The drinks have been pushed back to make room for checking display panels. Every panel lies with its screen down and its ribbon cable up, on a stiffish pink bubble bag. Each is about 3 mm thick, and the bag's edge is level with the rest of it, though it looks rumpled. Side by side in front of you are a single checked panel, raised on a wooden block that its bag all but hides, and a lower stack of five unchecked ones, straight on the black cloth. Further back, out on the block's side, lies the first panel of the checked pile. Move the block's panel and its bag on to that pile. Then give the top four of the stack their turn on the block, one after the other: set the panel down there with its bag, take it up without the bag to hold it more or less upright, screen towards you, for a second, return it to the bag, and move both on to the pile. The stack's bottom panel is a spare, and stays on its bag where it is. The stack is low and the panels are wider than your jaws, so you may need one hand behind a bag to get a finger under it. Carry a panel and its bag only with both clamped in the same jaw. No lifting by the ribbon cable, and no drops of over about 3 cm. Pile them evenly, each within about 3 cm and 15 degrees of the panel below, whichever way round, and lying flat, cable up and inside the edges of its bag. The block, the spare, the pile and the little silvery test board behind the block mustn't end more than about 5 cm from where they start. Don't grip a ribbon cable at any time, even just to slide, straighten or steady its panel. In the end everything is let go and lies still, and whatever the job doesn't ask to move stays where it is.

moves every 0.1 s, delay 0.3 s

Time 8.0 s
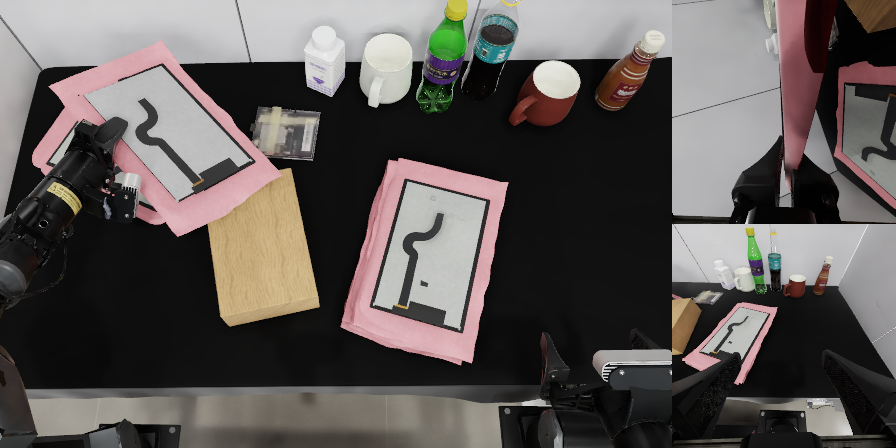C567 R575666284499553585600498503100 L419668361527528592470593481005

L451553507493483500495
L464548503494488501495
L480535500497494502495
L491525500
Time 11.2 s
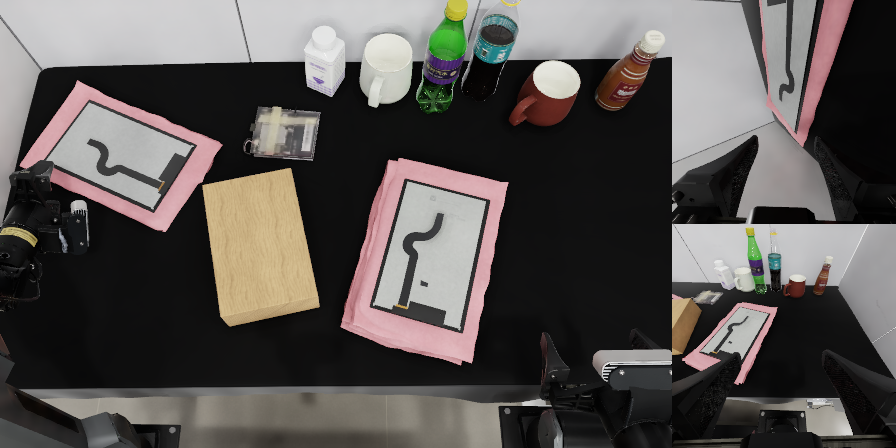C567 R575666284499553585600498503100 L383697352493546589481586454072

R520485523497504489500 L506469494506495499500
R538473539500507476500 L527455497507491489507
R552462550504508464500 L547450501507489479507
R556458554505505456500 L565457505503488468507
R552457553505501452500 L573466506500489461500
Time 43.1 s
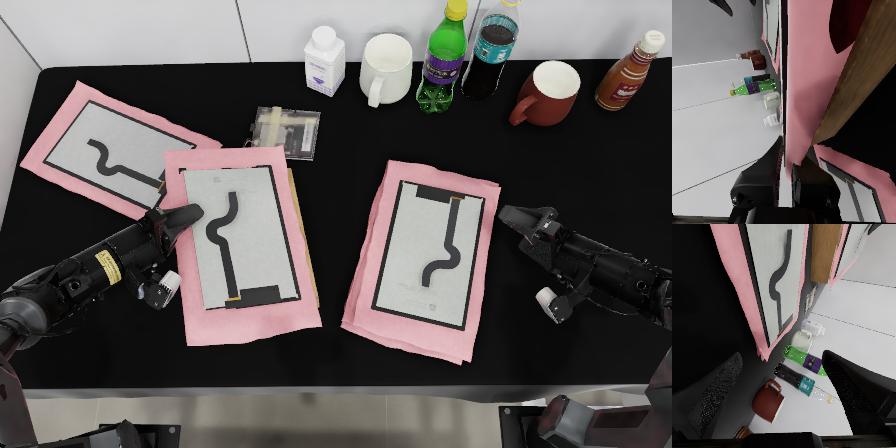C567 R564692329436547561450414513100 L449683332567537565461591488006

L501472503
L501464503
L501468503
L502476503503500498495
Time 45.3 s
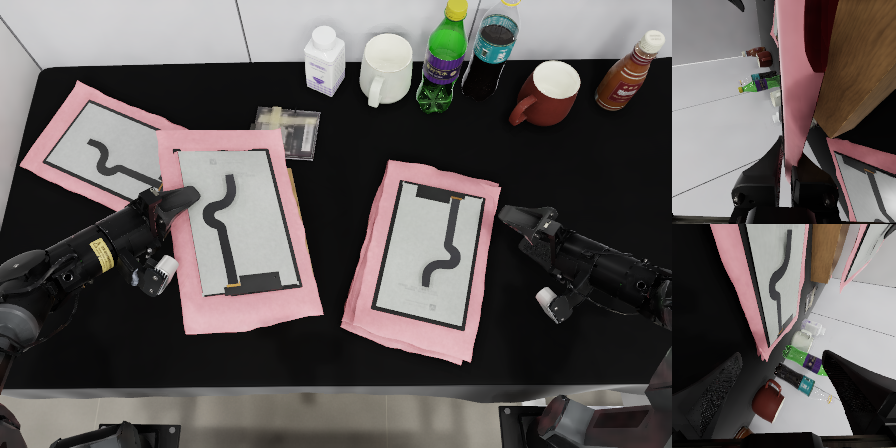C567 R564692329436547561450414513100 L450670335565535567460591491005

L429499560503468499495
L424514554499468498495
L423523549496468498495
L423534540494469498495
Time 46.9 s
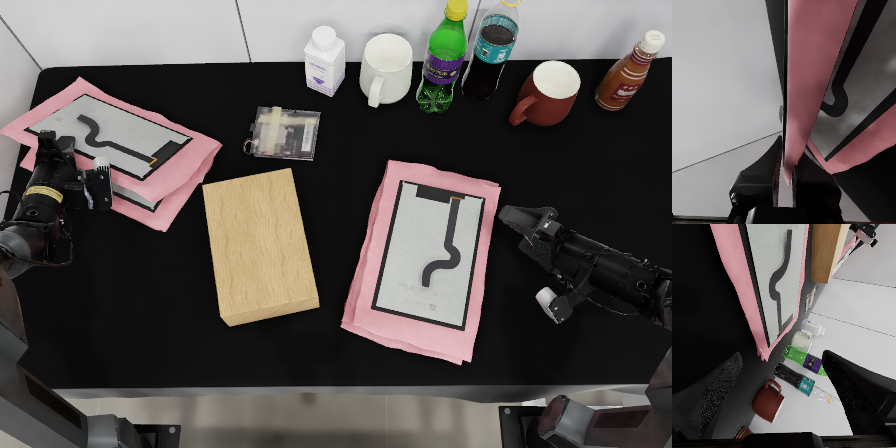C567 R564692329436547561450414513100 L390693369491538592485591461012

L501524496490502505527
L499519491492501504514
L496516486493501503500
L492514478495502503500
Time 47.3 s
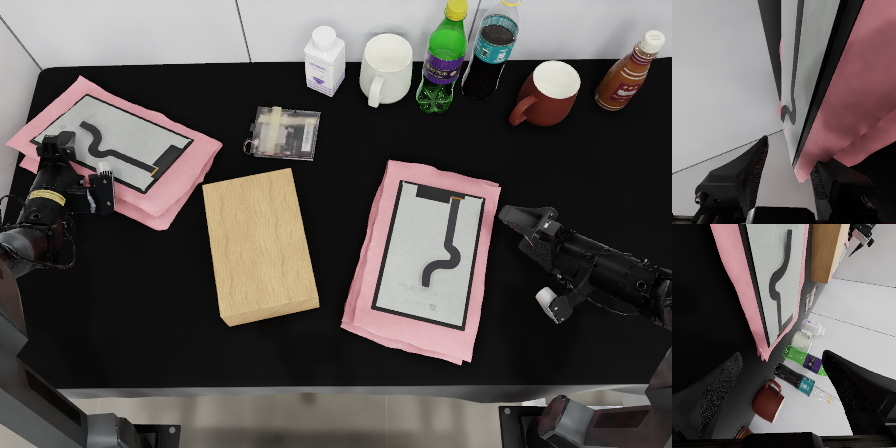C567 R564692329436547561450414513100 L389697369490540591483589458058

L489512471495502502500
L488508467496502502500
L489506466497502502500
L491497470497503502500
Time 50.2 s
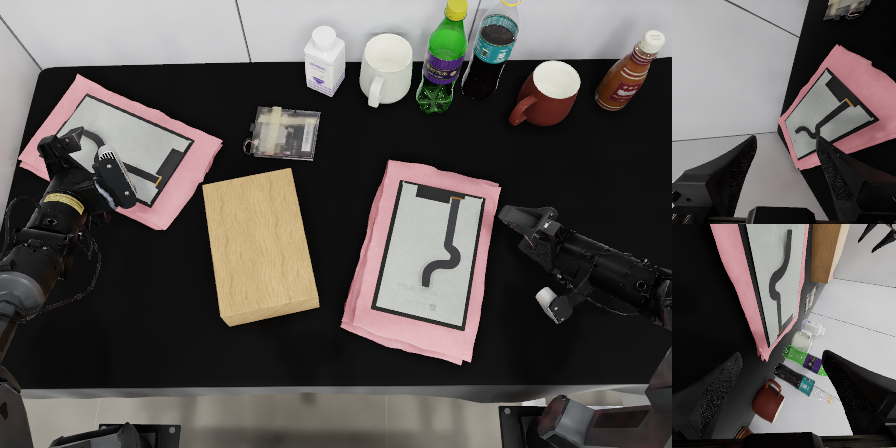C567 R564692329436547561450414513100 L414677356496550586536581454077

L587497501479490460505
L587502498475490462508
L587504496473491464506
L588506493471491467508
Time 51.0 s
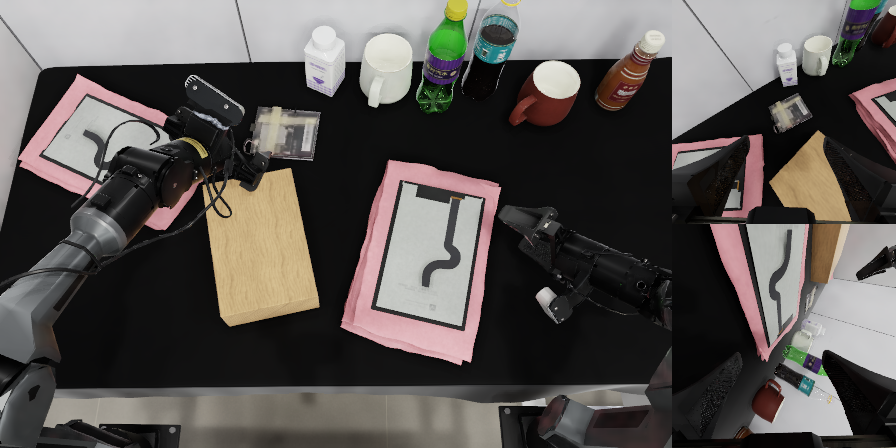C567 R564692329436547561450414513100 L470675358531573560587504450097

L587515477466494478500
L581521475467495480500
L576527473469496482500
L556533478477497487500
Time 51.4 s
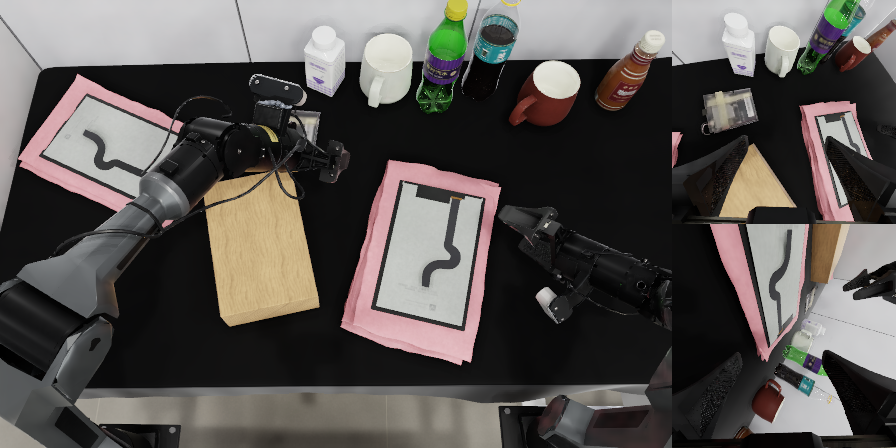C567 R564692329436547561450414513100 L498680354549579537586465463099

L539536484484497492500
L524529489491499496500
L517522492495500499500
L513515491497501500500
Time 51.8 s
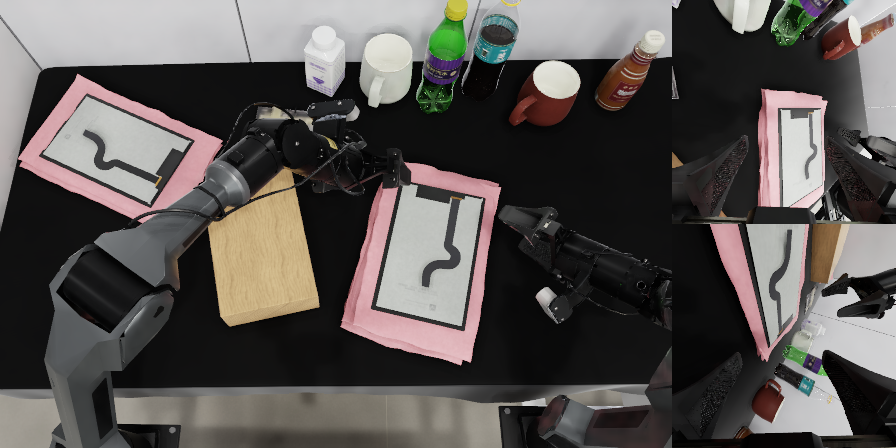C567 R564692329436547561450414513100 L517691347559579517580444480099

L512511491498502500500
L510506494
L507503497
L506501499
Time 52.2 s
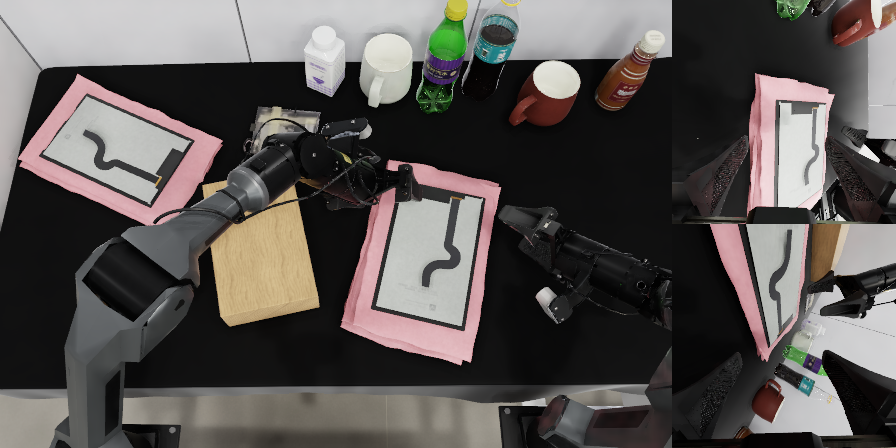C567 R564692329436547561450414513100 L520697345559579513580443482099

L505500499
L505500499
L505500499
L504500499
L503500499
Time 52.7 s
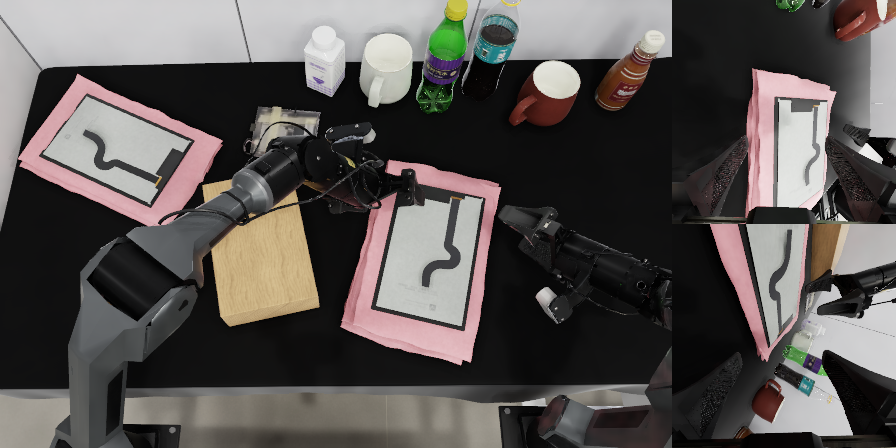C567 R564692329436547561450414513100 L521698344559580512580443482099

hold
hold
hold
hold
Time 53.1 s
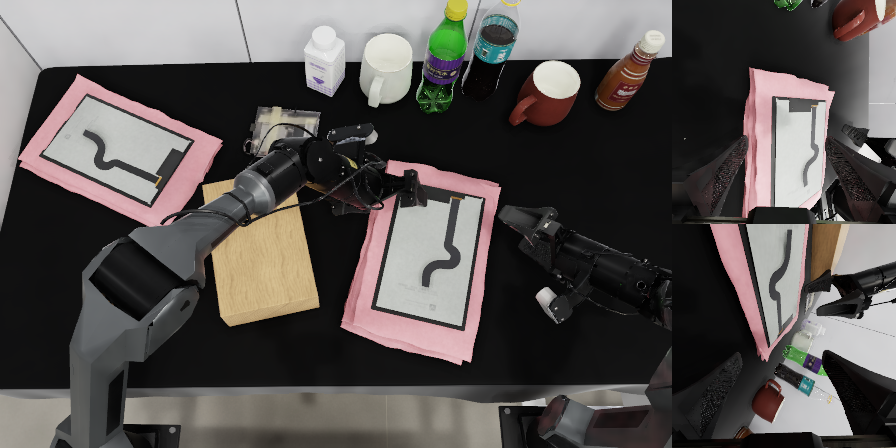C567 R564692329436547561450414513100 L522698344560579512580442483099

R496505501 L503502497500501500500
R493510501 L506505494499502501500
R491515502 L507508491
R491517503 L507509491498502501500
R494516502 L505509492498502501500
R497513501 L504509492
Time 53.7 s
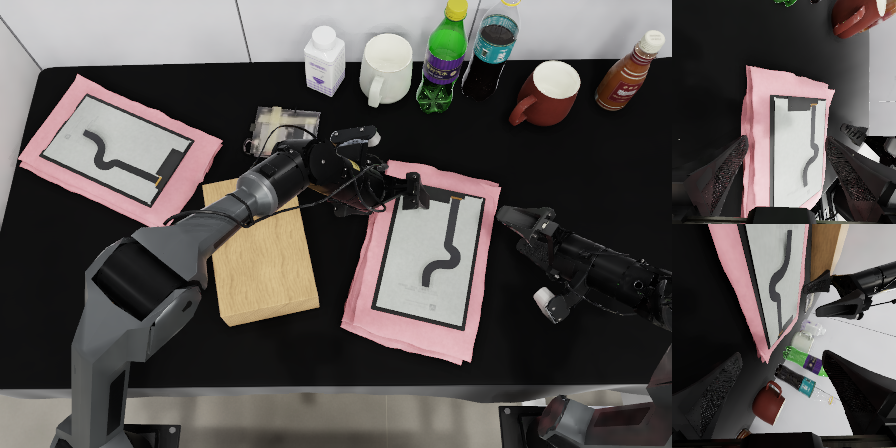C567 R563693329435546561451414513100 L523699343560579511580442482099

R499509500 L506508493
R499506500 L508506493
R499504499 L510504494
R499503499 L512504493
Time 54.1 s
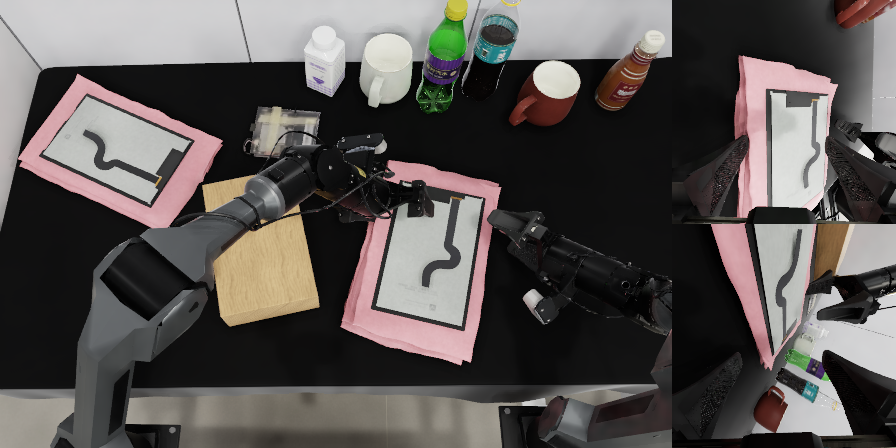C567 R561698330435546561451414513100 L525702341560580509580443481099

R499503499 L510504493
R500503499 L507505493
R500503499 L505505493
L504505494
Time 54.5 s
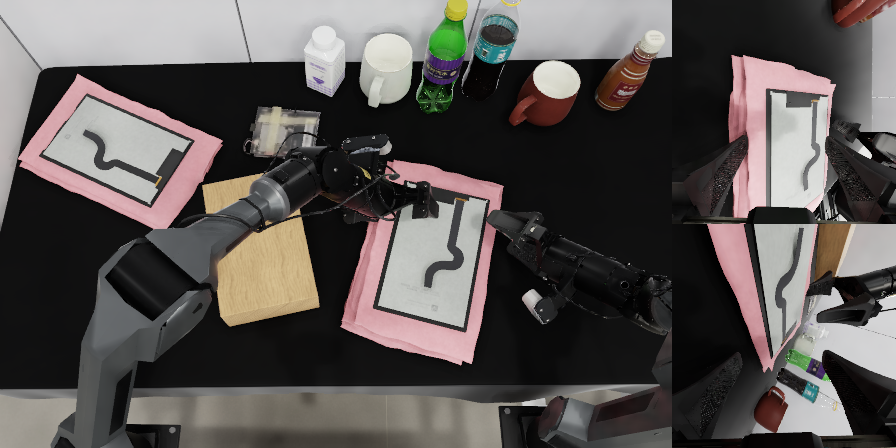C567 R561698330435546561451414513100 L527702341560580510579443480099

L503504494
L503504494
L502504495
L500504496
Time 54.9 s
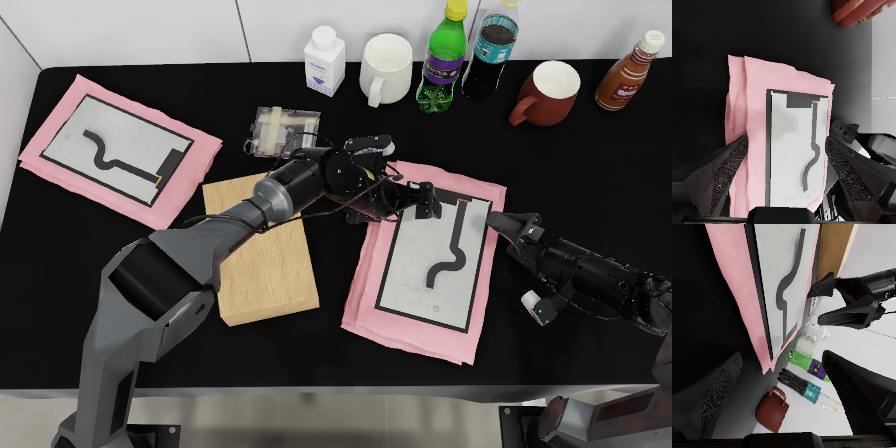C567 R561698330436547561450414513100 L528702340560580510580443480099

L499504497
L499503497
L499503497
L499503498
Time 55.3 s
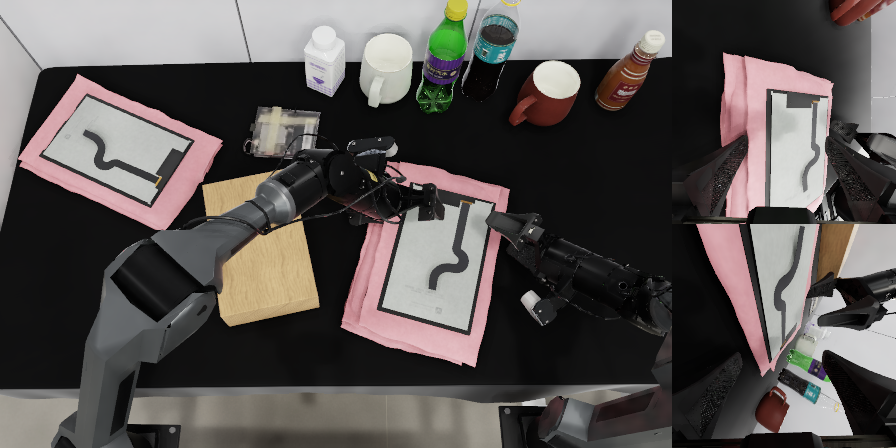C567 R561699330436547561450414513100 L528702340560579510579443480099

L499503498
L499502499
L499502499
L499502499
L499502499
L499502499
L499502499
L499502499
R496500499500502500500 L499502499
R493501498500504500500 L499502499
R491499499500504500500 L499502499
R492496502
R495491504
R497488503
R499489502501500500486
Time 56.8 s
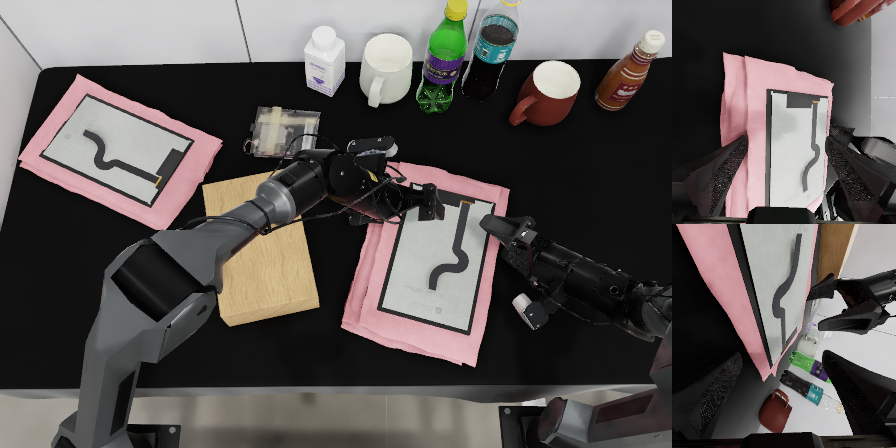C567 R558699329438547562451414516100 L528702340560579510579443480099

R500491502501500500486 L499502499
R496495503501500500477
R492495504502499502483
R487496506503499503473
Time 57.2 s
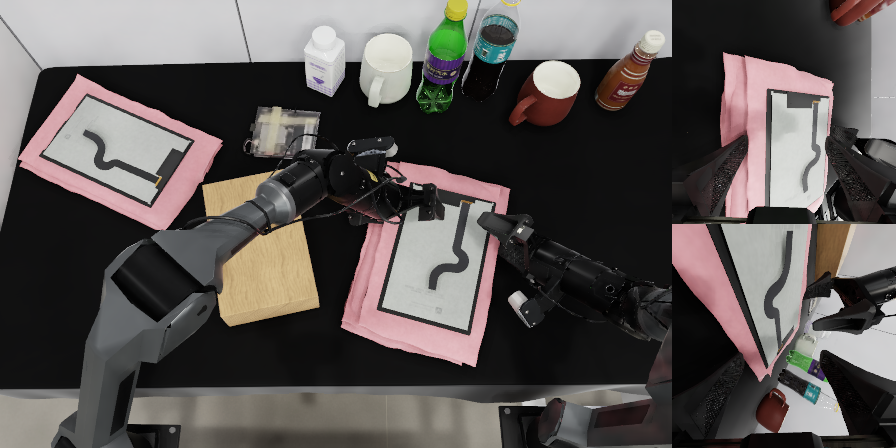C567 R558698329439548563451415517087 L528702340560579510579443480099

R482495506504498506481
R479494505504497508472
R484493504504498507481
R490490503504499507472
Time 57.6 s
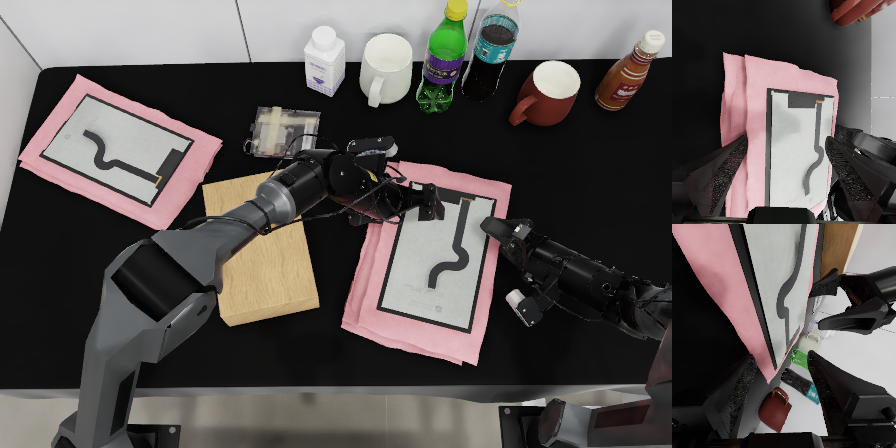C567 R556699330439548563450415517054 L528702340560579510579443480099

R494487502504499507481
R494484502504499507475 L494497501
R494482502504499507483 L489492503
R495484502502500504492 L483481504
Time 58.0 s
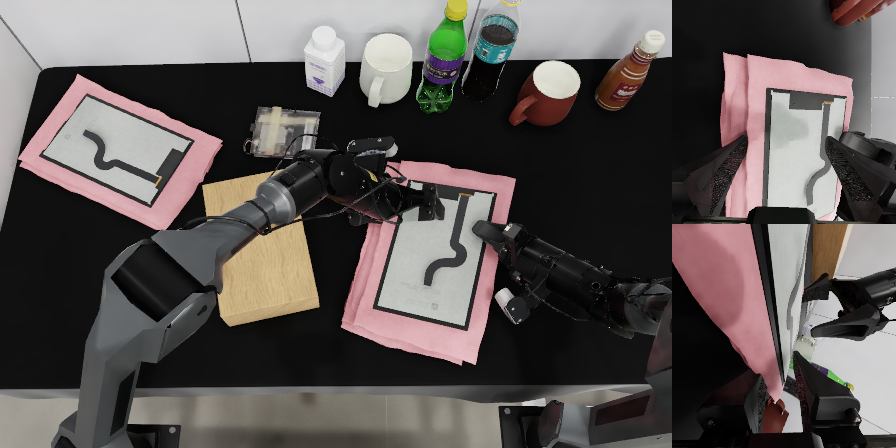C567 R553698331436544563455412515018 L528702340560579510579443480099

R497490501 L477471506
R498492501 L479473506
R499493501 L486474512503500500500
R499494502 L491475518507499498500
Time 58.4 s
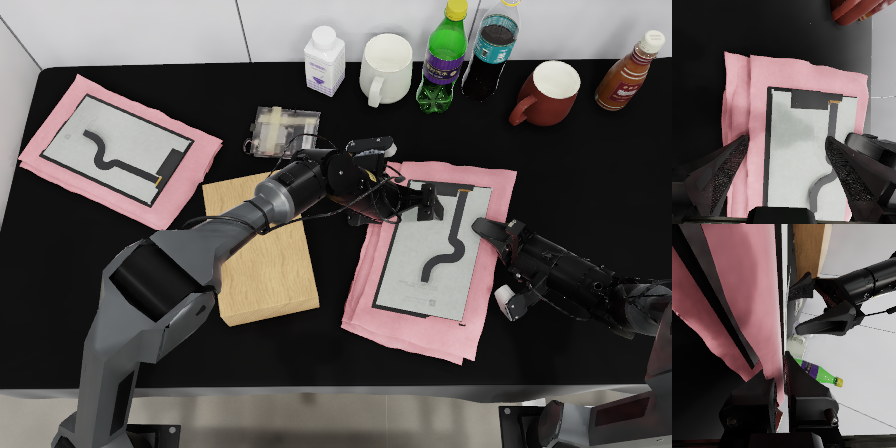C567 R551694331434538565461409513005 L527702339559580508580443481099

R499494502 L493475519508498497500
R499494501 L495475519508498497500
R499494501 L495475519508498497500
R499494502 L496479517507498497500
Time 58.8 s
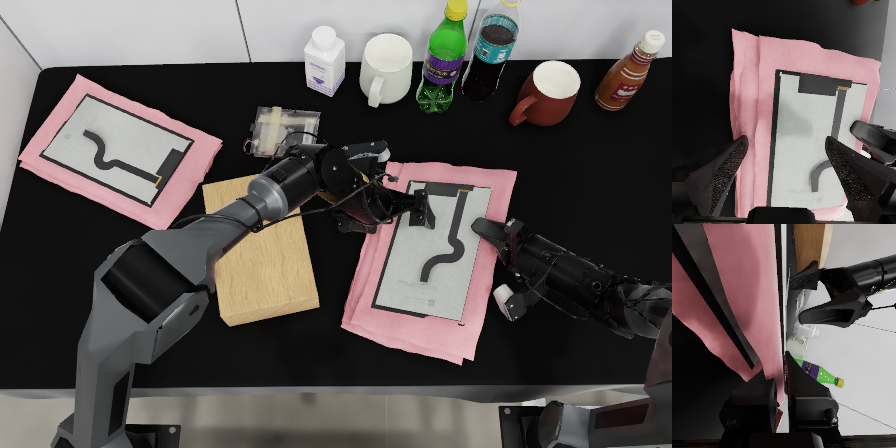C567 R551694331434539565460409514005 L524701335557582501581444483099

R499495502 L498486512505499497500
R500496502 L500493507503500498500
R500497502 L501498503
R500498501
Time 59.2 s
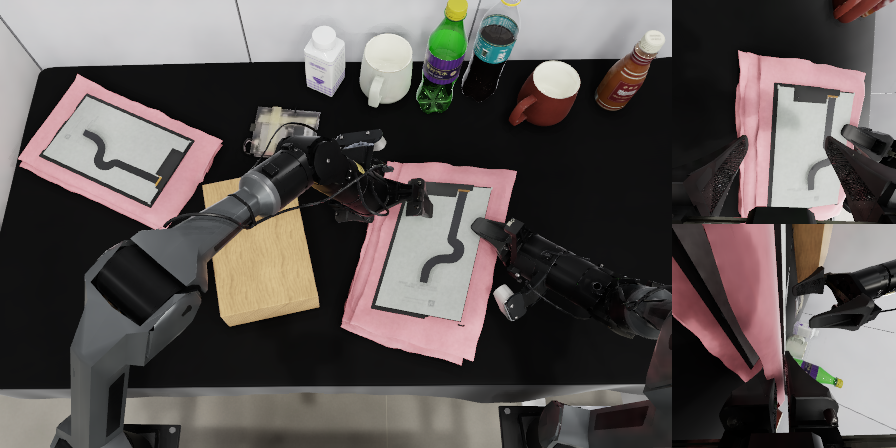C567 R551693331434539564460409514005 L523696339558581507580443482099

hold
hold
hold
hold
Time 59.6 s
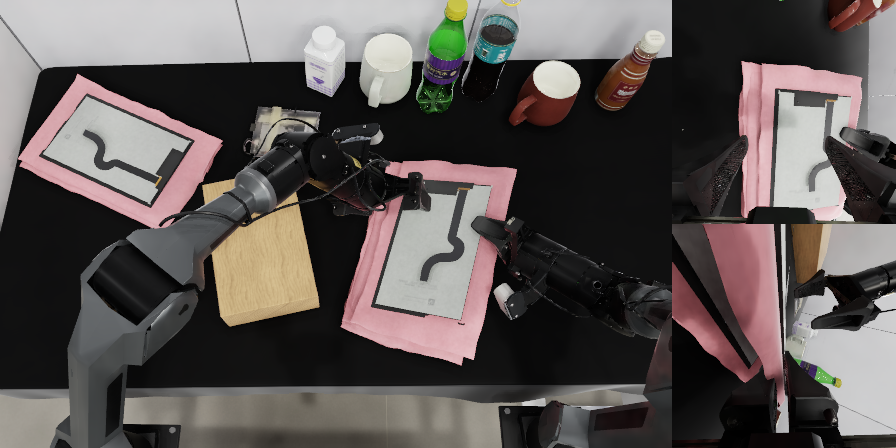C567 R551693331434538564460409513005 L522695341559581508580443480099

hold
hold
L492488505505499500494
L483475510511499500494
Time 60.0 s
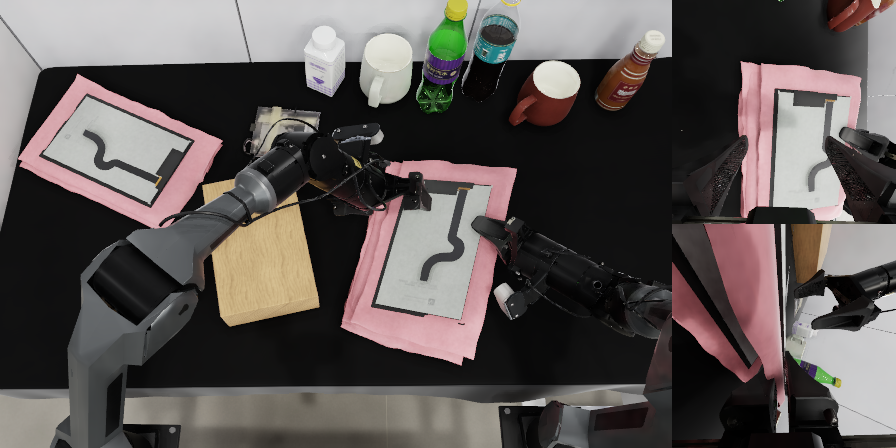C567 R551693332434538564460409513005 L522695341559580508580443480099

R499493500 L462466521523501504490
R498486500 L445465530533502509493
R491475501500498500496 L432471535538504515489
R485469502499497500496 L427477534540505518492
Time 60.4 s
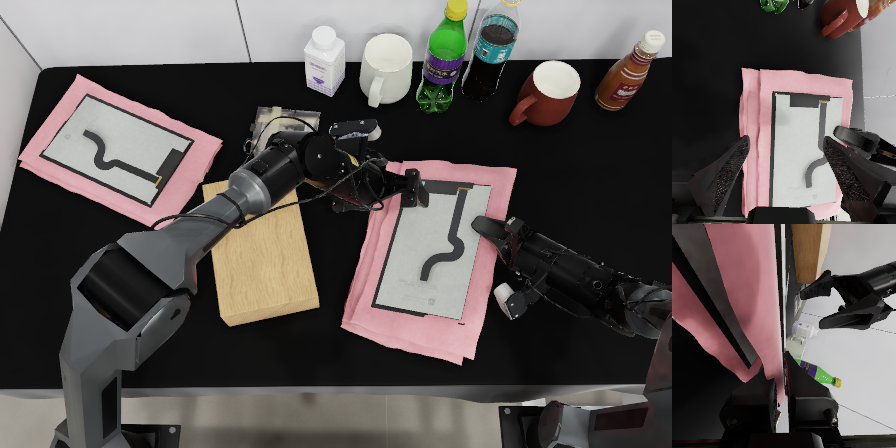C567 R551692332434538565460409513005 L519688342560579515579445475091

R472468504498495500496 L427481528539507521489
R462470505498494500496 L427483524538508523493
R454477507498493499496 L429483519537509525490
R451482508498493499496 L431483516536510526493
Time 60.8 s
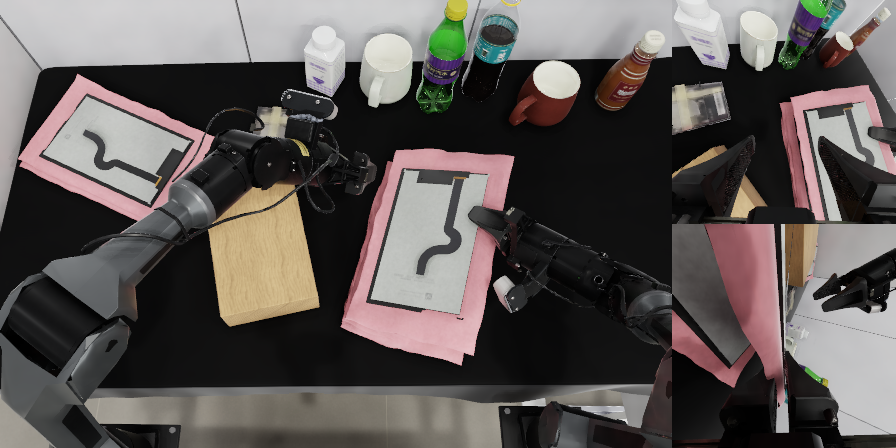C567 R545681332431536562461409509005 L497679352548575546585475453077

R448487510498493499496 L434484511534511528489
R447490512498493500496 L437484507533512529492
R446496514498493500496 L440486503532513530490
R446500514498493500496 L443487499530514531493
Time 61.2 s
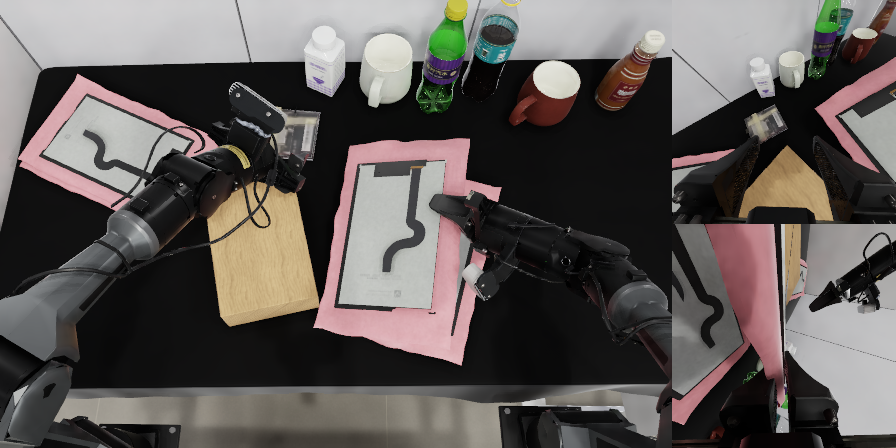C567 R528674332424537553458409504005 L474673357534564569579519442064

R445504514498493499496 L448489495528515533489
R445505513498493499496 L451491492527515534492
R445508513498493499496 L455495489525516534490
R444509513498493500496 L458499486523517535493
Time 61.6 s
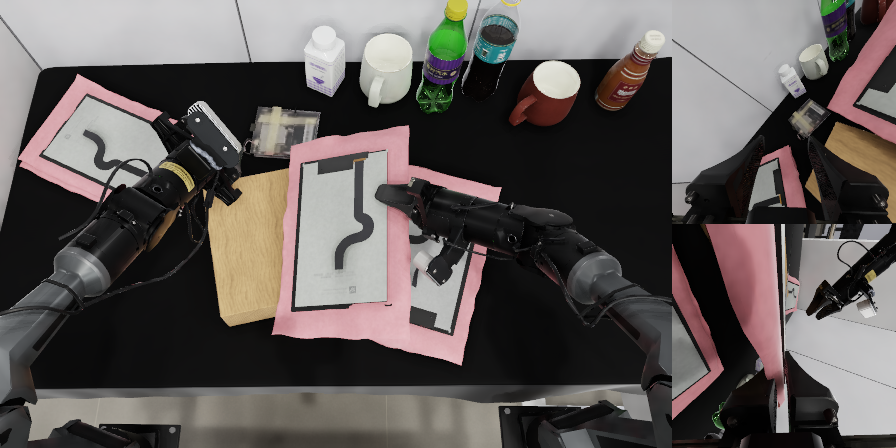C567 R509672335418537543458409500005 L454668357526549583556562446051

R445512513498493500496 L464504482520519535491
R445514513498493499496 L468509478518520536494
R450516512498494499496 L472517474515522536500
R455518511499495499496 L475522470512524536500
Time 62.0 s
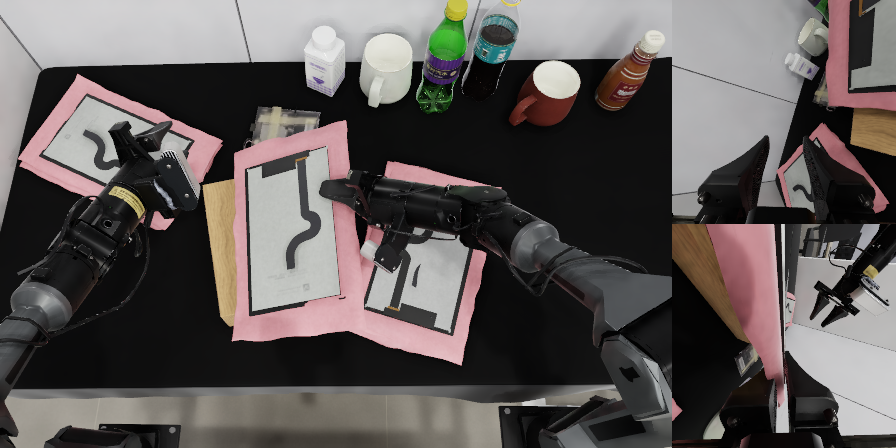C567 R492673337414538534458409496005 L440666354524538589522587457040

R466521508499496499496 L481532464508528533500
R475523507499497498496 L486540459505532531500
R486522506 L496549456500534521500
R494520505 L503556456495535512500
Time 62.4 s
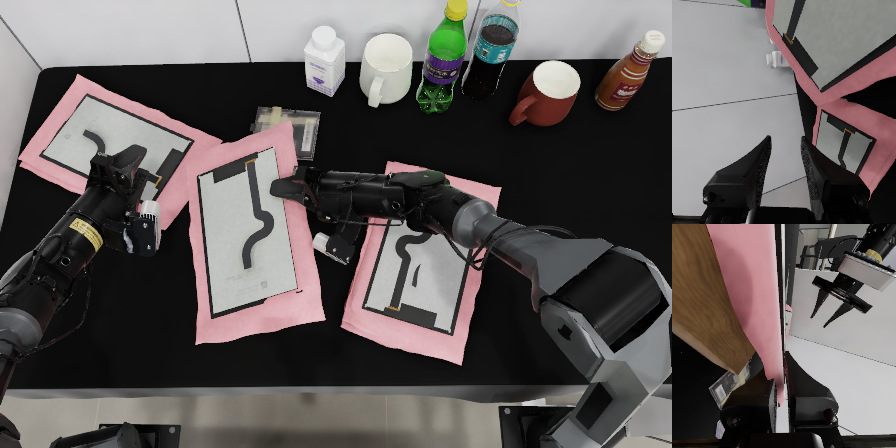C567 R473679339411538524459409493005 L428671344532534588471592475037

R499516504501501499514 L510550466491528502500
R500513504501501499514 L513543475489520496500
R501512502501501498526 L510527486491511496500
R502515501501501496517 L505515493495505497500
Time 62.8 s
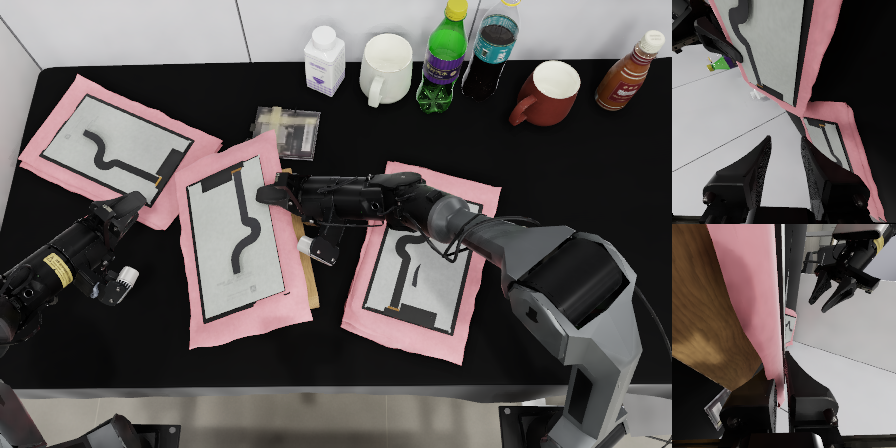C567 R470685340411540523458410493007 L427685332554543572447584489037

R502518501501501495515 L502507496497502498500
R503520501500501494507 L501505497497501498500
R508515502500501494522 L501505498497500498500
R513508503500502495519 L500505498497500498500
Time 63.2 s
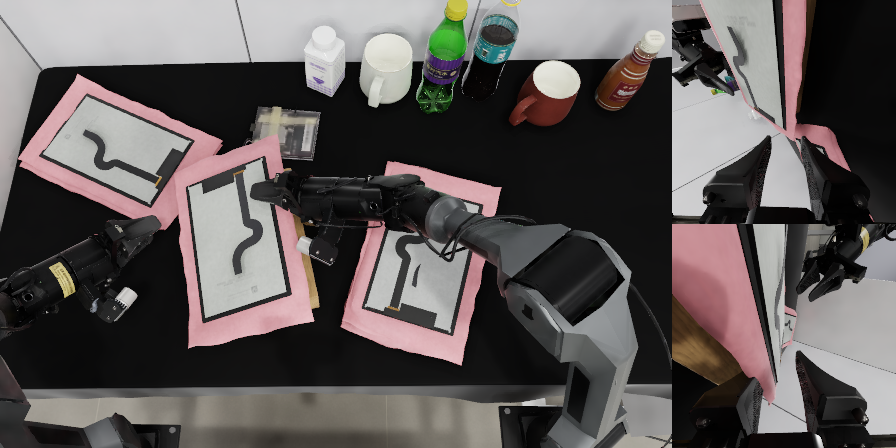C567 R470685340411539523458410491037 L430691329562545565448585490037

R521503504500502496527 L500504498
R529499506500502497519 L500502498
R533492508500502497527
R532486507499501498519
